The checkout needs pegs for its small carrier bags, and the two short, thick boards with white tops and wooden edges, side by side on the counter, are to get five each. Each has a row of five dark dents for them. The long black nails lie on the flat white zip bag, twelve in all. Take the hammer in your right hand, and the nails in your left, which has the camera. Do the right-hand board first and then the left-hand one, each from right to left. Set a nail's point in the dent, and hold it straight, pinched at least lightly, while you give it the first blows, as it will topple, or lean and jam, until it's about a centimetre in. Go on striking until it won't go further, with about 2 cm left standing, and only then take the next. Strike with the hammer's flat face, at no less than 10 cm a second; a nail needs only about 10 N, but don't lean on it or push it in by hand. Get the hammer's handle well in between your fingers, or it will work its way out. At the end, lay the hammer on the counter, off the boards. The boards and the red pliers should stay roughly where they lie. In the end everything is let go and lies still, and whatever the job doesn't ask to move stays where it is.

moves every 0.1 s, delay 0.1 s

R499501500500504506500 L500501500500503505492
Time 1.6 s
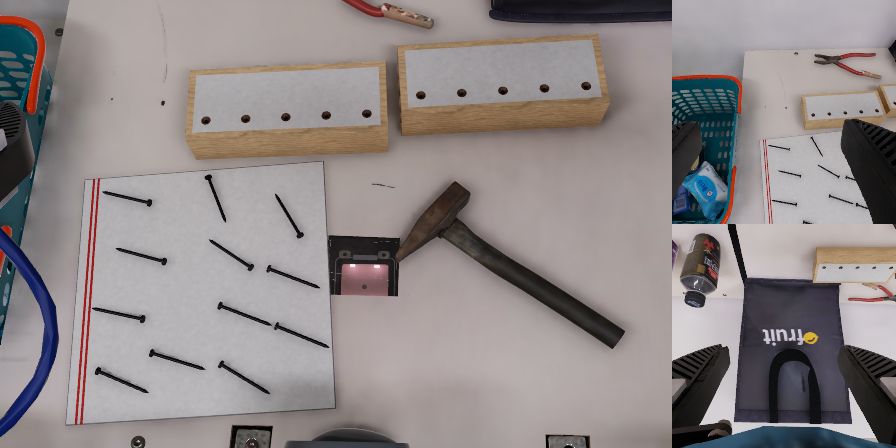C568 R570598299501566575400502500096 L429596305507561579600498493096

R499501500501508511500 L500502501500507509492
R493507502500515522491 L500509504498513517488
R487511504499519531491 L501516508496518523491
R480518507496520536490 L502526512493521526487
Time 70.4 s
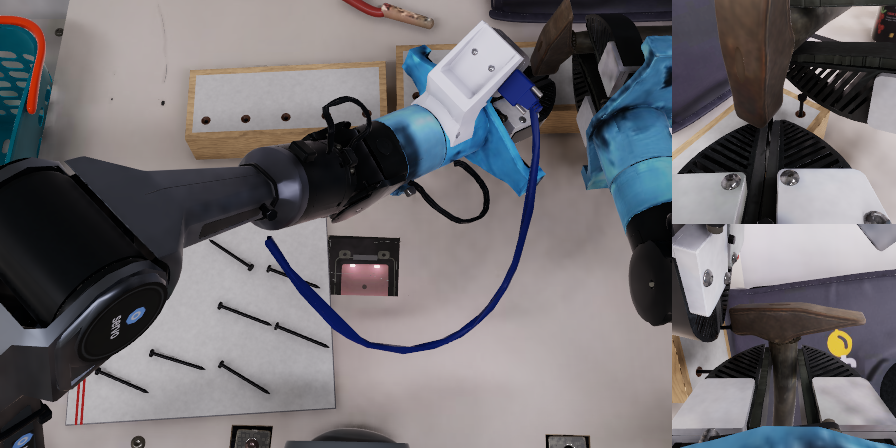C568 R543644352489519598510402520020 L535660347574540554558501419001

R498466504505499499490 L501498501
R507533493495501498490 L501500500
R514592483484502497490 L501501501
R507542491491501498490 L501501501
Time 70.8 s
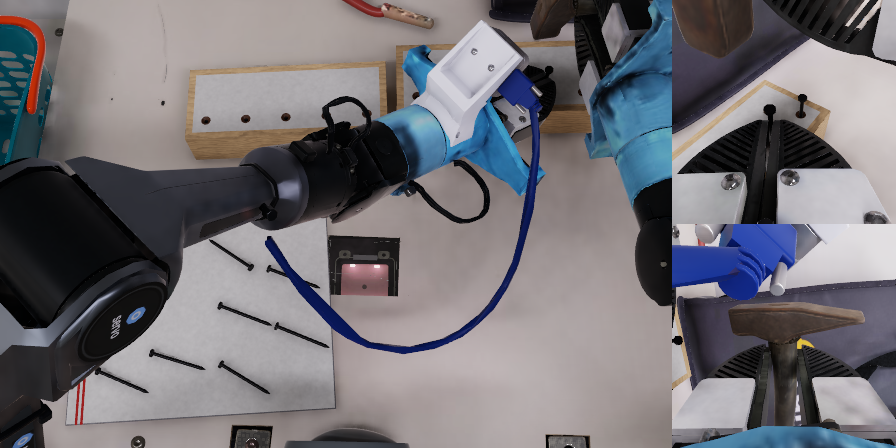C568 R542638353489514598508402515020 L535660347574540554558501419001

R498468502502499500490
R496455504504498498490 L501498500
R498466504505499499490 L501498500
R507533493494501498490 L501500501
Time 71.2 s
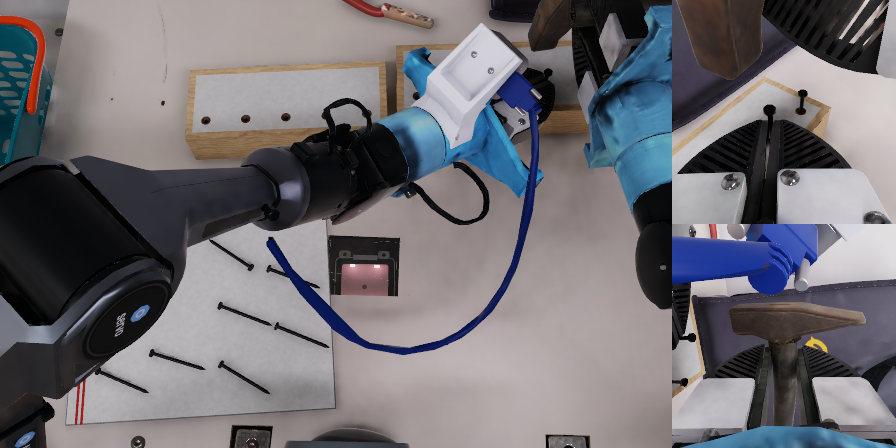C568 R542635353488514598509402515020 L535661347574540554558501419001

R513592483484503497490 L501501501
R507542491491501498490
R498467501502499500490
R495455504504498498490
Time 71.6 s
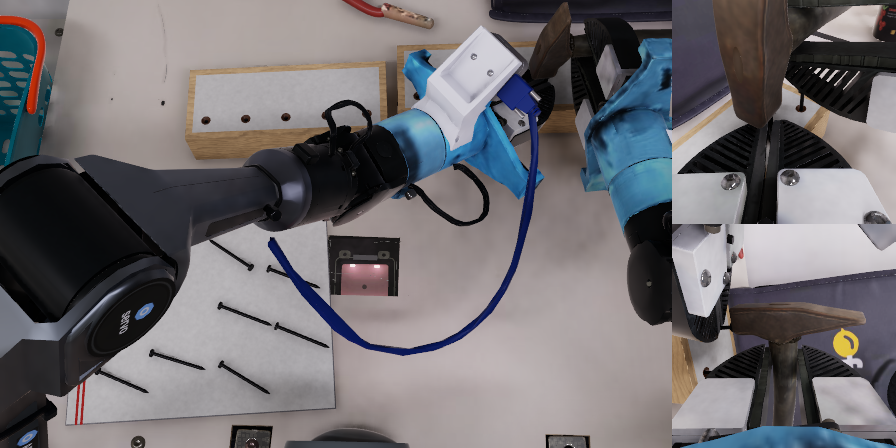C568 R543646352490520597509403521020 L535662347574540554558501419001

R498467504505499499490
R501490500
R502505497
R503505497
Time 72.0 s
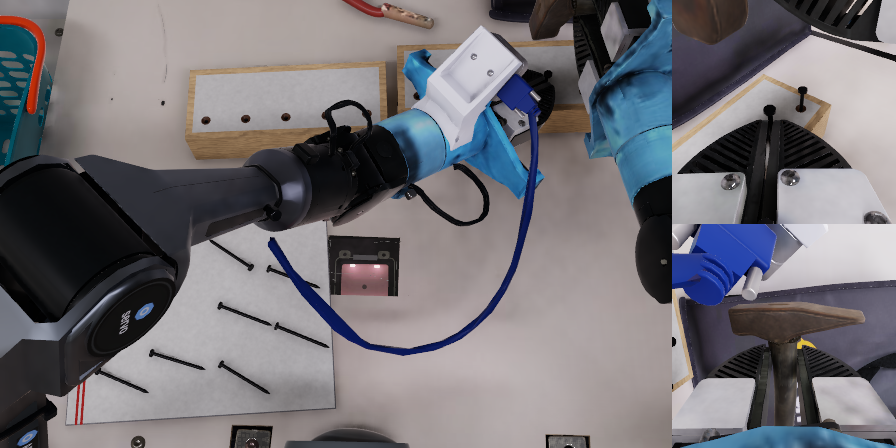C568 R542634354488513598509401514020 L535662347574540554558501419001

R503506497
R502505498
R502502499
R502500499
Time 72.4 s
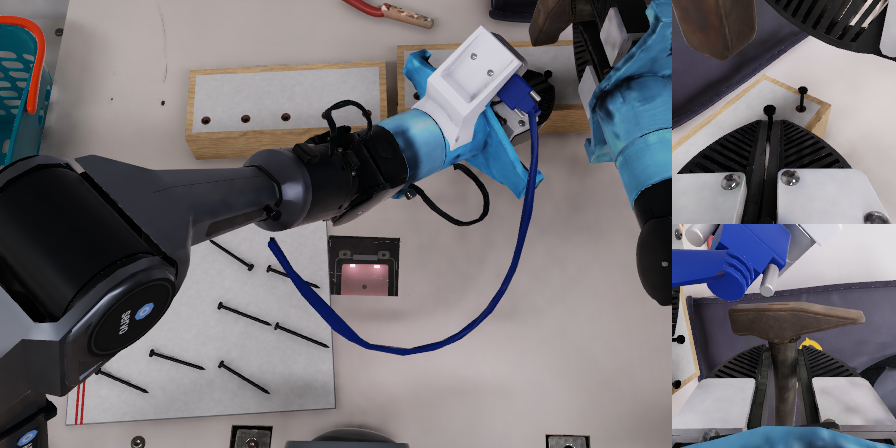C568 R542636353488516598508402517020 L535662347574540554558501419001

R502499500
hold
hold
hold
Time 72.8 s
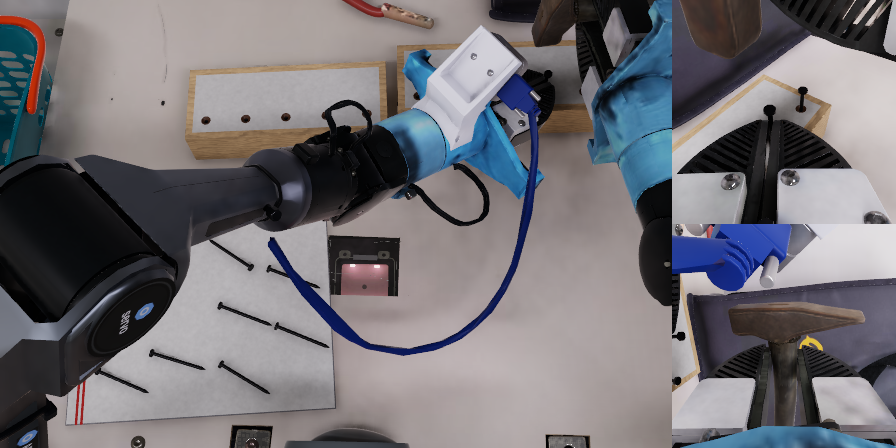C568 R542636353488516598508402517020 L535662347574540554558501419001

hold
L500499500500500500519
L500499500500500500519
L499501500500499501513
L497505499
L497506498
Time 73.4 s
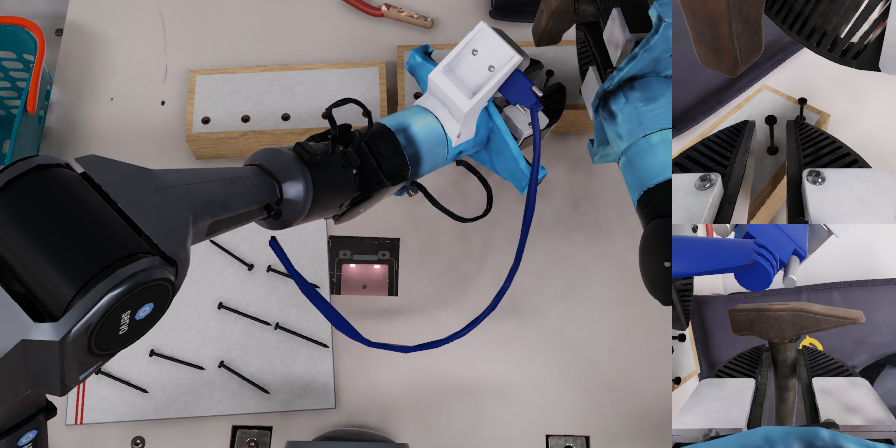C568 R542636353488516598508402517020 L536660348575537554558501419019

L498506497
L499506497
R500499499 L488502491498501502505
R501498499499501499490 L477498486498501502505
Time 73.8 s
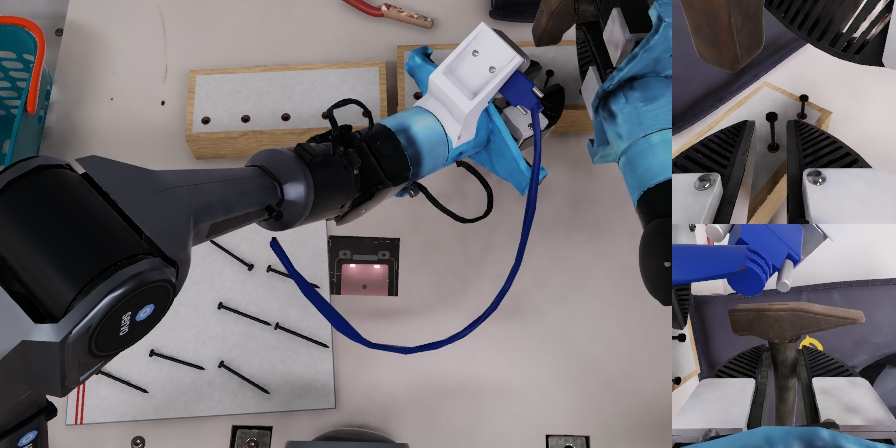C568 R542636353488516598508402517020 L536660347574539555559501419020

R501498499 L461487482498500501506
L451477483
R504541493493501499490 L457475489501499498500
R508581486487502499490 L469478494
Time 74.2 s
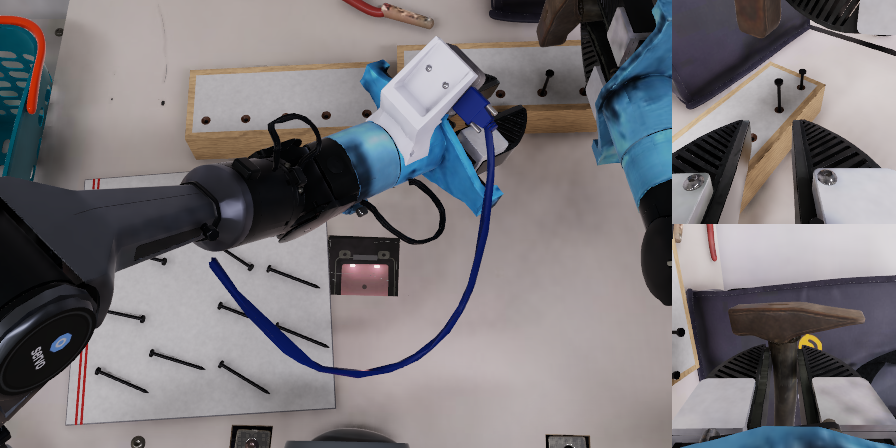C568 R543636353490517598507402517020 L524656341574542553558502419027

R503534494494500500490 L484488497
R494468504504498502490 L493494499
R491454508507497500490 L498498500
R494465507507499500490
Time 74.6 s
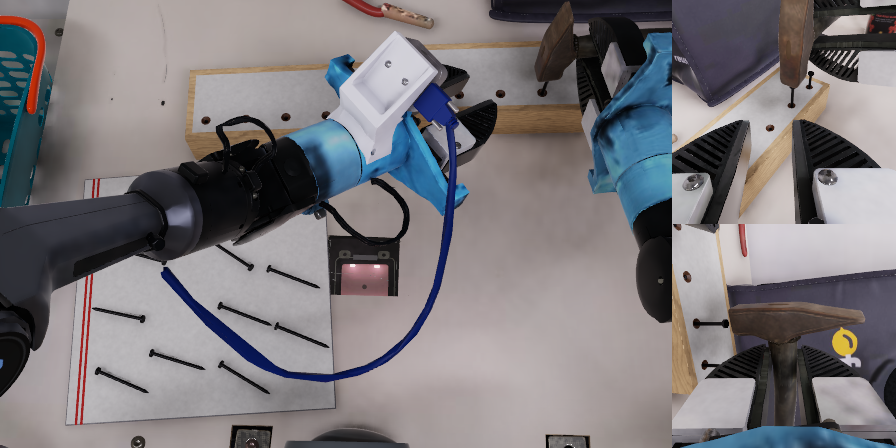C568 R544643352490521597508403522020 L518652340574540554558502419027

R503529496496501499490 L499498500
R509583486486502498490 L499499500
R504537493493501499490 L499498501
R495469504503499501490 L499499501
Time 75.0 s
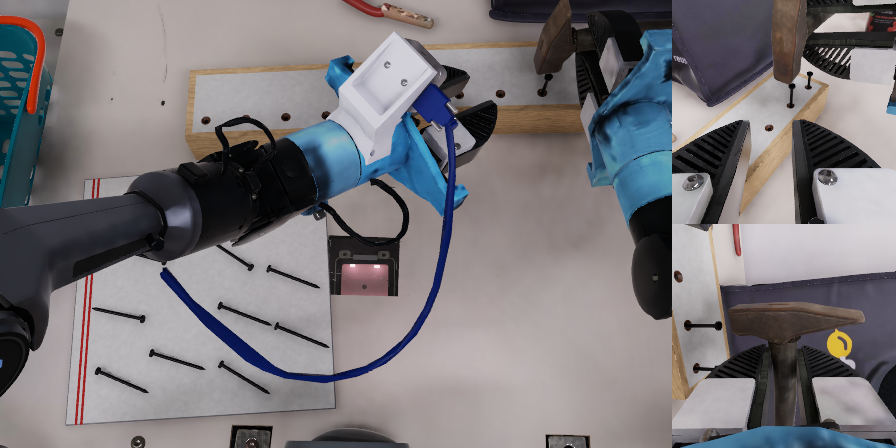C568 R544645352490520597507402521020 L518652340574540554558502419027

R493453508507498500490
R495465507506499500490
R498488503
R500502500
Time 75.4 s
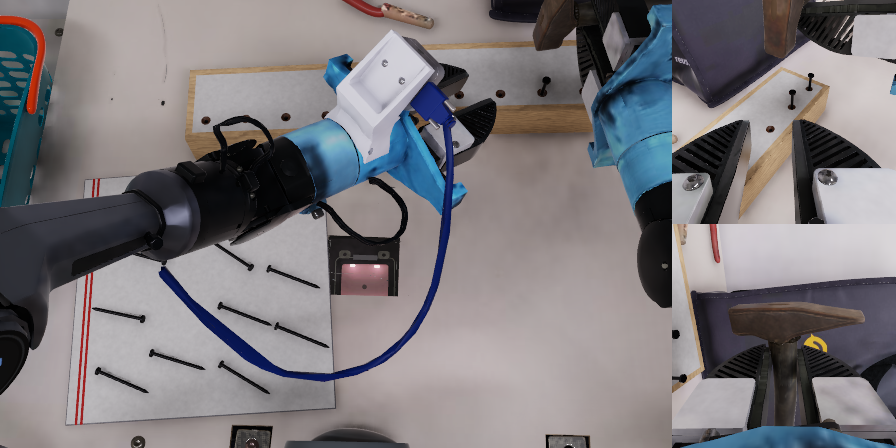C568 R543637353489516598507402517020 L518652340575539554558501419027

R500504500
hold
hold
hold
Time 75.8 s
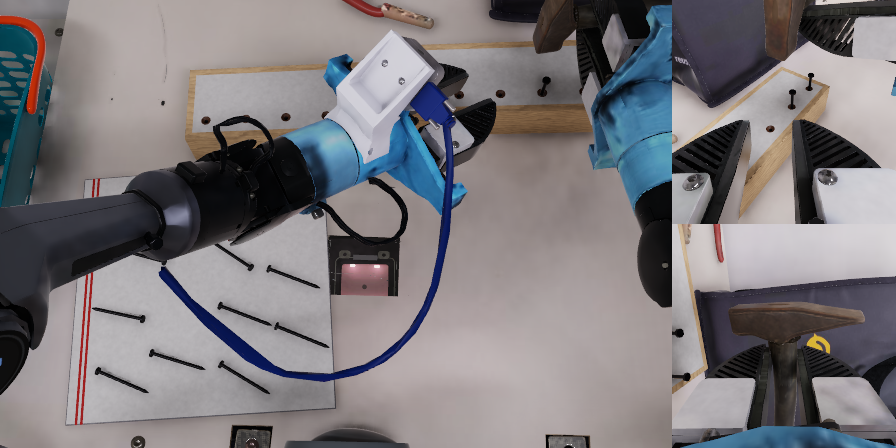C568 R543638353489518598507402518020 L518652340575539554558501419027

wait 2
R499501501 L499499499503501505500
R499502501499500500490 L497498499506502510500
L490497495510503521500
L484497492513505529500
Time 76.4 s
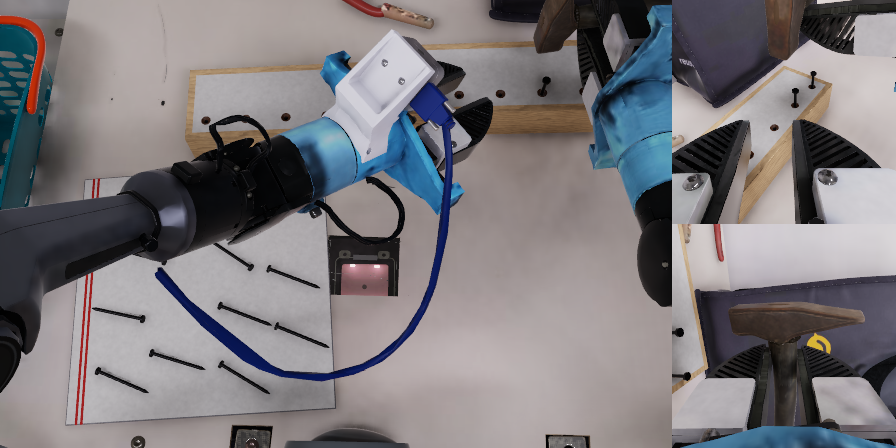C568 R543638353489518598508402519020 L517651340573542555557507418027

R505541494493501499490 L475498486514507534500
R509581486487502498490 L468499482513507535500
R504534493494500500490 L459503477510508537500
R496467502504498502490 L453509473507508537500
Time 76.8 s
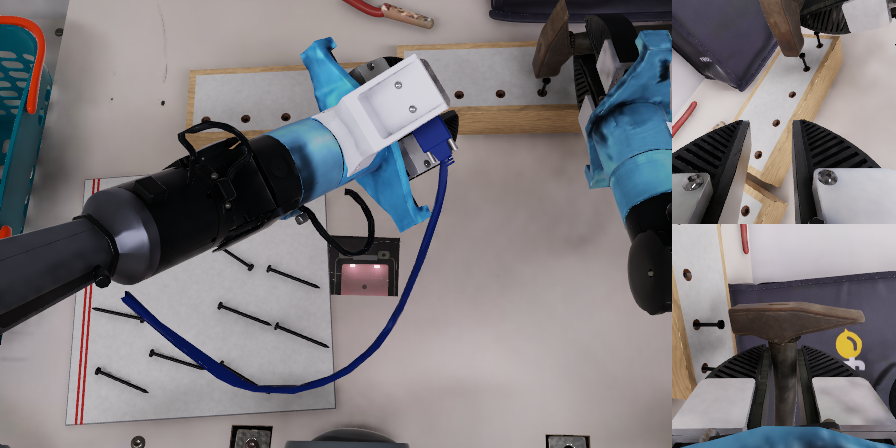C568 R544649352492523597508403524020 L508649336560555558543539419027

R493457504506497499490 L448513470504508537500
R495467504506498499490 L446515468502509537500
R500487501 L446516467498510536500
R501500499 L446517467496511536500
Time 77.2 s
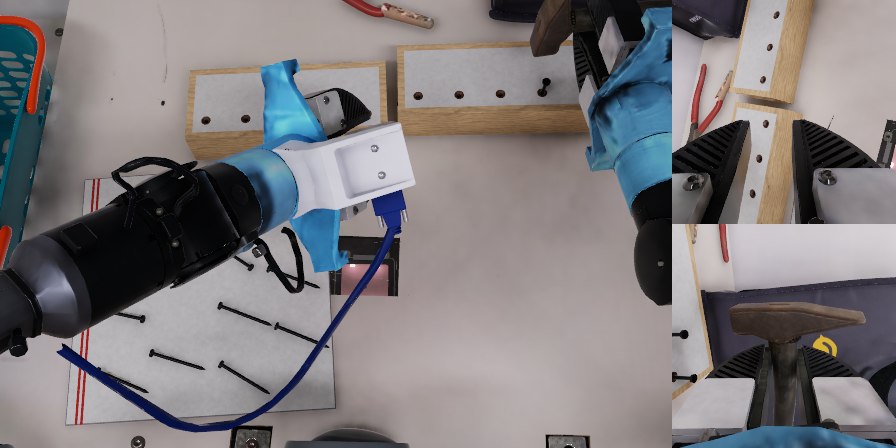C568 R543640354489519598507402520020 L491650328540571558516557420027

L448519468493512535500
L450520468491512535500
L454521471488513535495
L458521472485514535500
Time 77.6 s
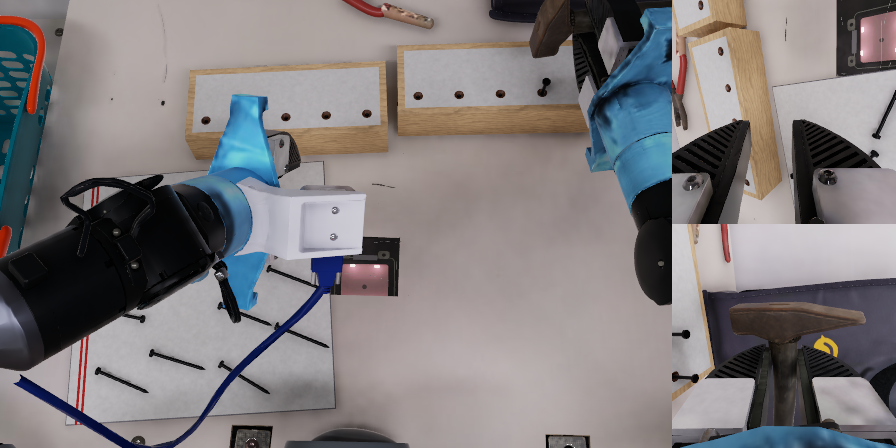C568 R542640353489519597507402520020 L474655320517584551484553417026

L466519477482515533500
L473519480480515532500
L480519484479514530500
L485519487479512528500
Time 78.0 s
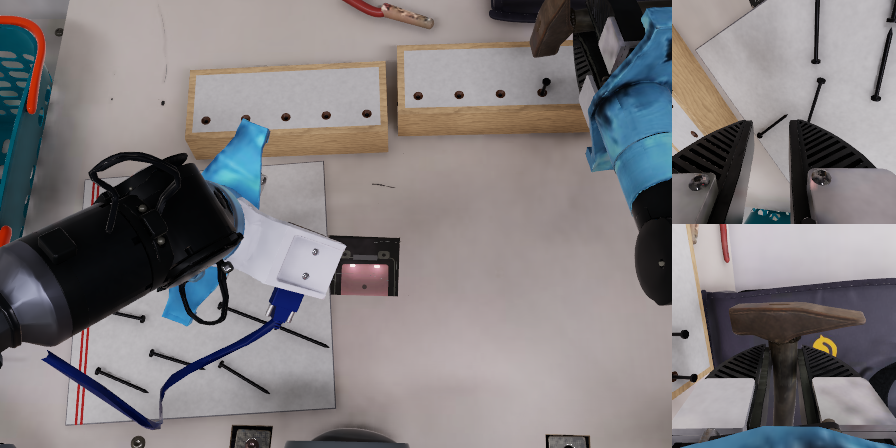C568 R543640353489519597507402520020 L463660314492593535456529415023

L491514490483510521500
L495511491487507515500
L496506492491504510500
L498504493494502506500
